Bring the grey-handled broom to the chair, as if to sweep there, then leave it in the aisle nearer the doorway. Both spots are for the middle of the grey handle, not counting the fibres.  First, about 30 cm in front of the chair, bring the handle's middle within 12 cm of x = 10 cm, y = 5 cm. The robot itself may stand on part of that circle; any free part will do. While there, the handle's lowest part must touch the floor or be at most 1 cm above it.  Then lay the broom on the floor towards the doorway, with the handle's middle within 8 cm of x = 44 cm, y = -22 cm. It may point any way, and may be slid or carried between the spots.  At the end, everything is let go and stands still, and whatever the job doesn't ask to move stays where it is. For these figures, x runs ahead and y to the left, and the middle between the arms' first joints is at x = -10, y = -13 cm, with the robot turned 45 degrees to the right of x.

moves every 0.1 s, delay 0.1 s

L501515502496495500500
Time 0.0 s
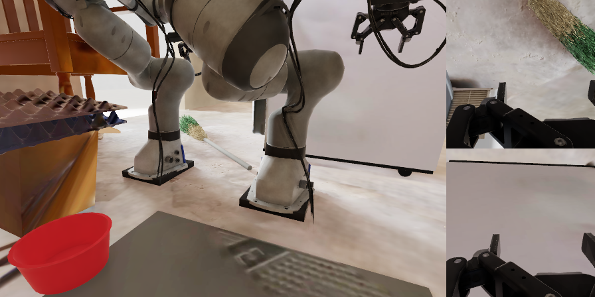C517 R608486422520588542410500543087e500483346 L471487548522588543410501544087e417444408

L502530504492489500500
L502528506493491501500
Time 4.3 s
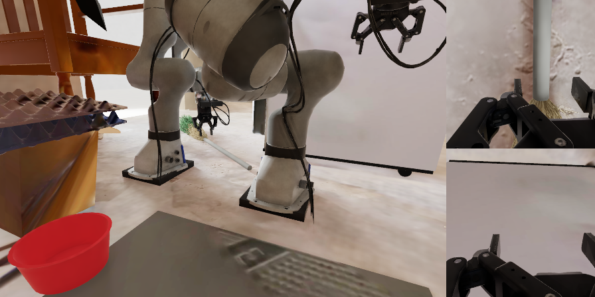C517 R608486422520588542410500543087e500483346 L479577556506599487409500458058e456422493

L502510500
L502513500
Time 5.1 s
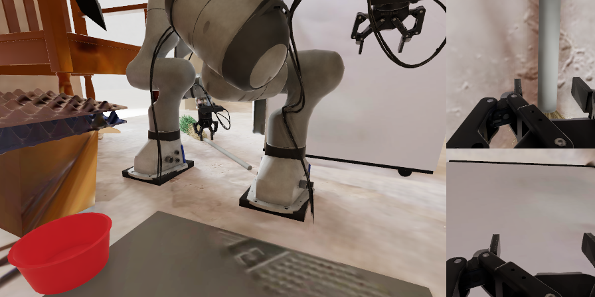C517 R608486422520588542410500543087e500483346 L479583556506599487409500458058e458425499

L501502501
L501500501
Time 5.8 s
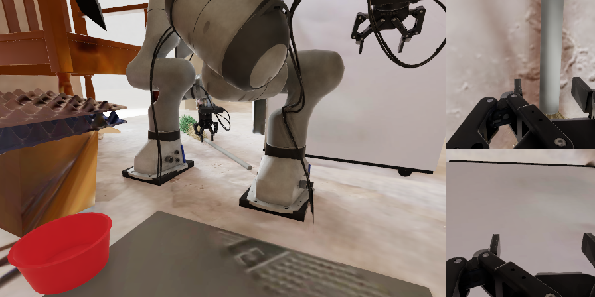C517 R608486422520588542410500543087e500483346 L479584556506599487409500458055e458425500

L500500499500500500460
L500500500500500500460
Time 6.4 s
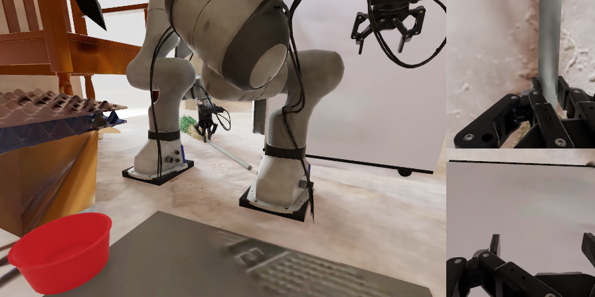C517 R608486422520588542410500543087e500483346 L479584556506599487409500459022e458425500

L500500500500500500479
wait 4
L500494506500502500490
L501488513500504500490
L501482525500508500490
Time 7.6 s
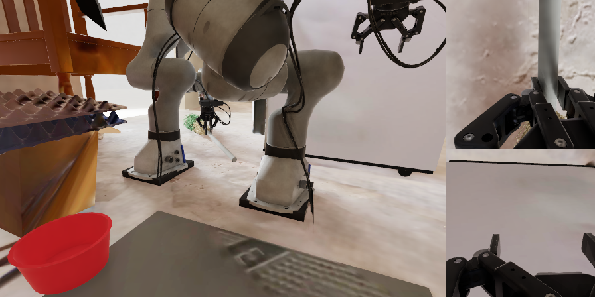C517 R608486422520588542410500543087e500483346 L481576574504599486403500478022e458427503

L501500549500515500490
L501499546499516500490
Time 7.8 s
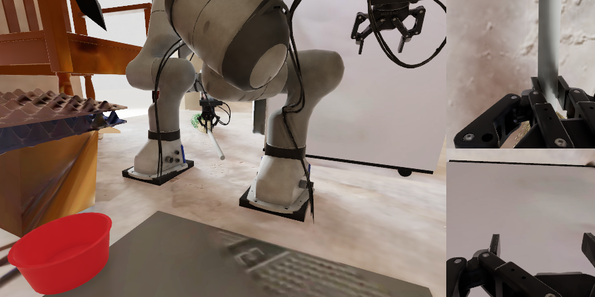C517 R608486422520588542410500543087e500483346 L481577584502599486401501489022e459431509

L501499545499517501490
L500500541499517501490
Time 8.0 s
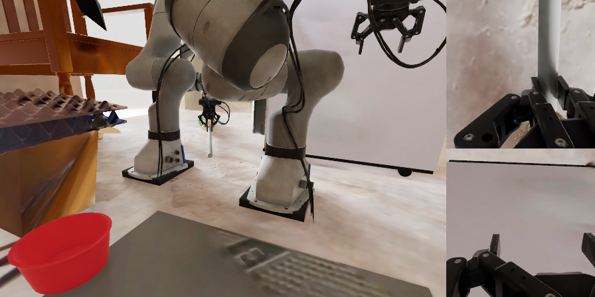C517 R608486422520588542410500543087e500483346 L481576593500599486400501501017e460435514

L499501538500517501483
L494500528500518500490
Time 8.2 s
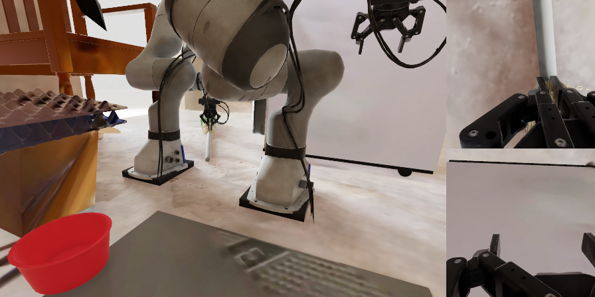C517 R608486422520588542410500543087e500483346 L481576601498599486401500514003e460439518

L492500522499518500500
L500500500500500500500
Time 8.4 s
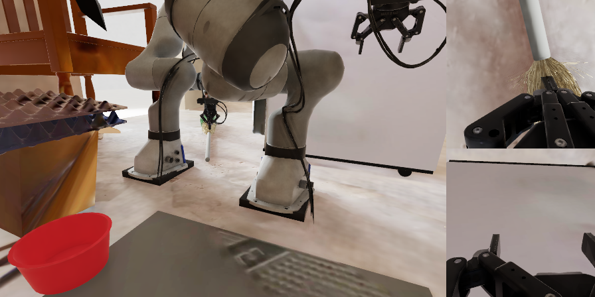C517 R608486422520588542410500543087e500483346 L480576606497599486404501527000e460441520

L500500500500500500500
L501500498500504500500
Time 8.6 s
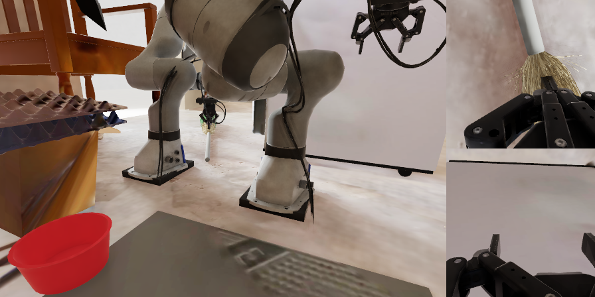C517 R608486422520588542410500543087e500483346 L480577605497599486403501525000e459441521

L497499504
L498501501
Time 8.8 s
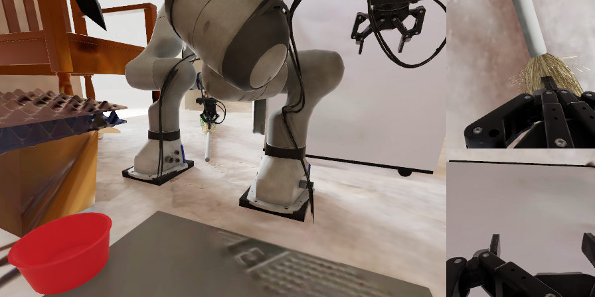C517 R608486422520588542410500543087e500483346 L479576606497599486404501527000e459441521

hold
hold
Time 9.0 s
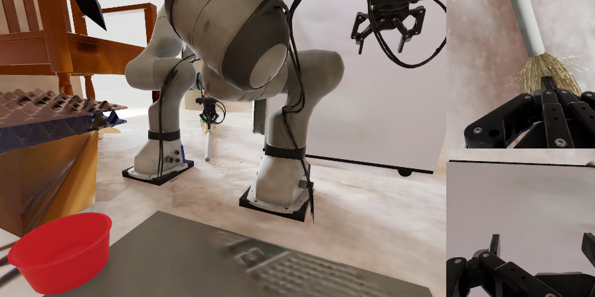C517 R608486422520588542410500543087e500483346 L480577605497599486404501527000e459441521

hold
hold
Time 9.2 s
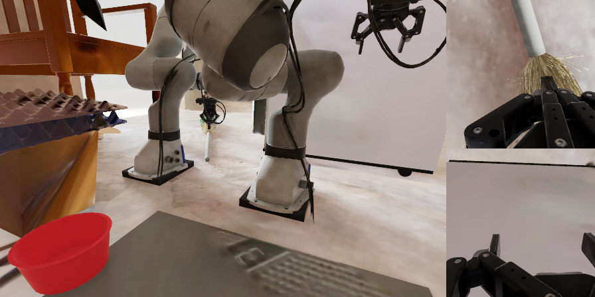C517 R608486422520588542410500543087e500483346 L480576605497599486404501527000e460441521

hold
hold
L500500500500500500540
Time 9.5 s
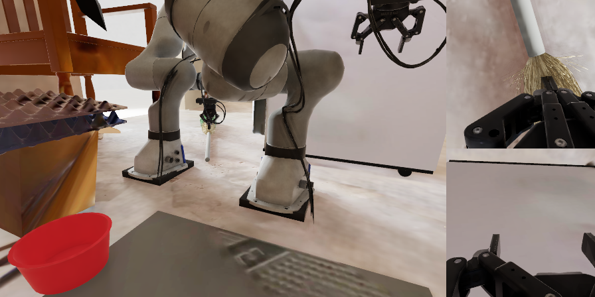C517 R608486422520588542410500543087e500483346 L480577606497599486404501527000e460441521

L500500500500500500540
L500500500500500500540
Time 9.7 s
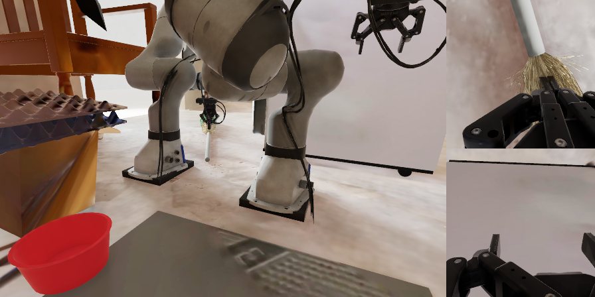C517 R608486422520588542410500543087e500483346 L480577606497599486404501527013e460441521

L500500500500500500540
L500500500500500500536
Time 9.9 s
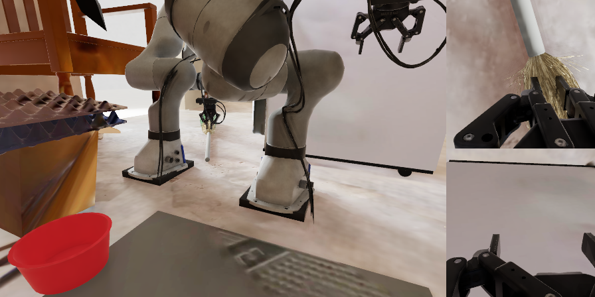C517 R608486422520588542410500543087e500483346 L480577606497599486404501527031e460441521

L500500500500500500527
L500500500500500500517
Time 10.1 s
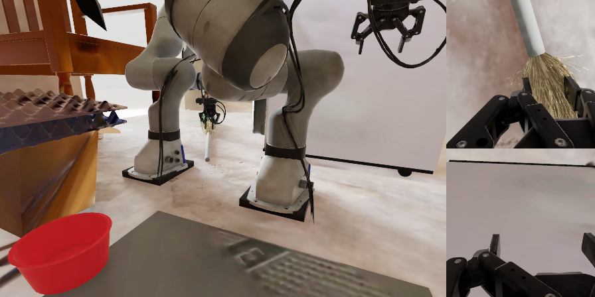C517 R608486422520588542410500543087e500483346 L480577606497599486404501527050e460441521

L500500500500500500508
hold
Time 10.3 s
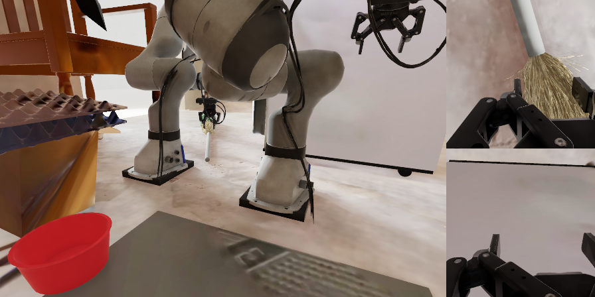C517 R608486422520588542410500543087e500483346 L480577606497599486404501527058e460441521

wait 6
L500500490500494500500
L500499481500488500500
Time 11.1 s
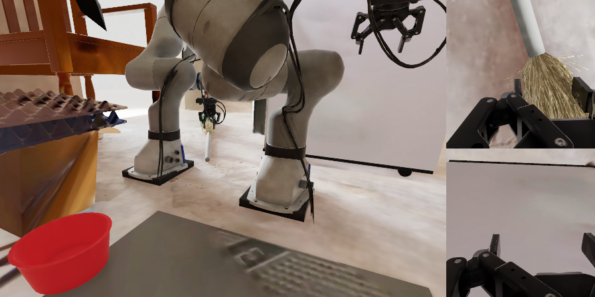C517 R608486422520588542410500543087e500483346 L479577605497599485403500524058e460441520

L501499474501486500500
L501498475501486500500
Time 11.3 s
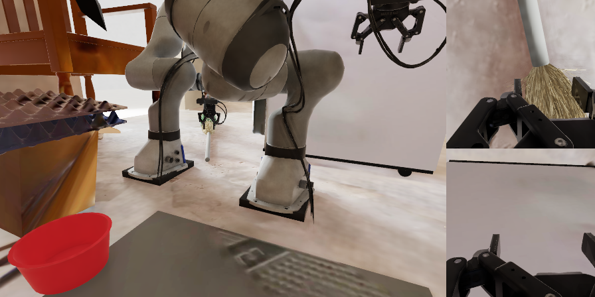C517 R608486422520588542410500543087e500483346 L480577600498599485401500513058e460438518

L501499475500486500500
L501499477500487500500
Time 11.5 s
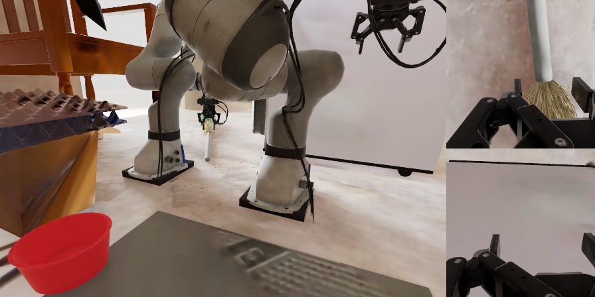C517 R608486422520588542410500543087e500483346 L480577595499599485400500503058e460436515

L500498486500492500500
L501505493
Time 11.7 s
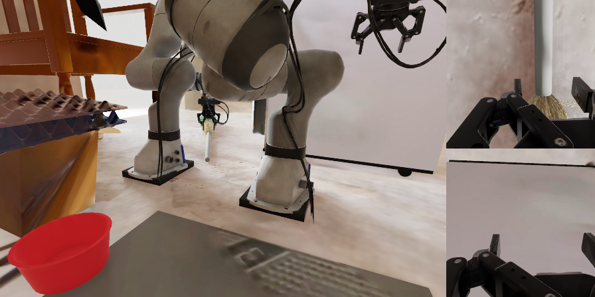C517 R608486422520588542410500543087e500483346 L480576591500599486400500496058e460435514

L500511498
L500513498
